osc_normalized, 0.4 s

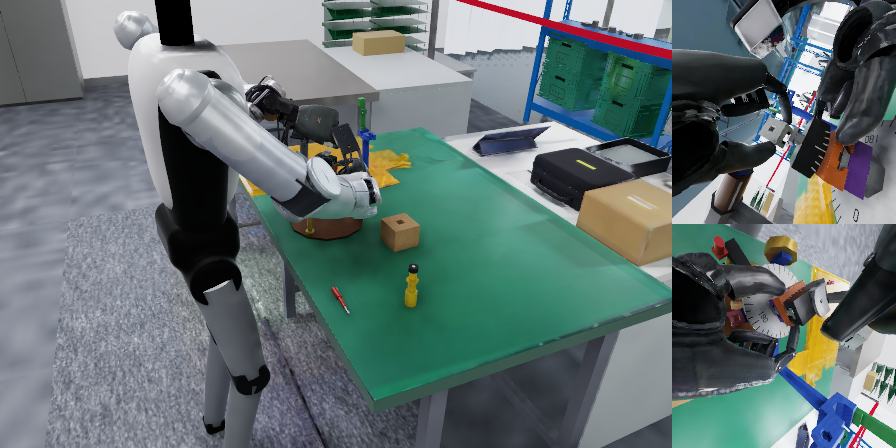R 407 10 166, -44 84 -31, 89 46 0, 40, tips 75 130 70, 41 141 146, 26 99 68, 2 107 72, -20 113 68. L 410 38 222, 65 40 -65, -49 87 4, 29, tips 50 -125 89, 6 -131 147, -8 -97 68, -29 -99 69, -49 -97 67. Camera -161 -1176 768, 38 77 -51, 90 -44 0

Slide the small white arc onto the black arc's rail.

[0.000, 0.000, 0.000, 0.000, 0.000, 0.000, 1.00, 0.000, 0.000, 0.000, 0.000, 0.000, 0.000, 0.000, 0.000, 0.000, 0.000, 0.000, 0.000, 0.000, 0.000, 0.000, -0.004, -0.008, -0.002, -0.030, 0.028, -0.012, 1.00, 0.000, 0.000, 0.000, 0.000, 0.000, 0.000, 0.000, 0.000, 0.000, 0.000, 0.000, 0.000, 0.000, 0.000, 0.000]
